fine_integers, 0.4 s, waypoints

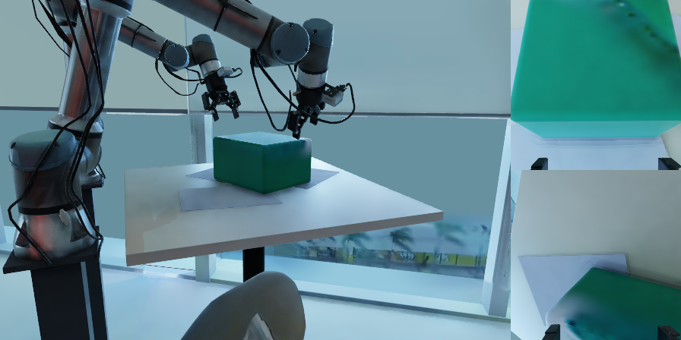R 653 -138 195, 20 54 -82, -84 -34 -43, 79. L 520 207 199, 17 -39 -91, -93 -36 -2, 87. Camera 131 -1109 331, 34 91 -23, 94 -35 0
65272,-13775,19507,-21680,13121,1532,7890,51999,20729,19915,23572,-16219,5440,8726

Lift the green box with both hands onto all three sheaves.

65447,-14159,20620,-21672,13107,1510,8760,51880,20998,21133,23578,-16210,5485,8760
